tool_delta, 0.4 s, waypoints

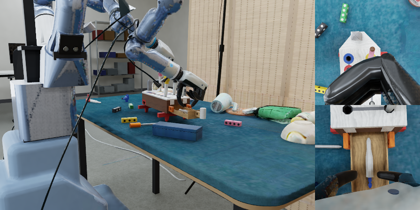R 114 187 1015, -16 93 34, 91 0 42, 32, tips -7 94 118, -23 118 144, -25 79 89, -39 79 74, -58 82 68. L 13 74 1284, -15 98 16, 90 7 43, 20, tips 2 98 118, 24 115 143, 24 77 86, 39 75 74, 56 75 66. Camera 266, 0 18 98, 100 0 0

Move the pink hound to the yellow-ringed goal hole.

R500500500500500500498t500500500i500500500 L497501512500500500480t500500500i500500500
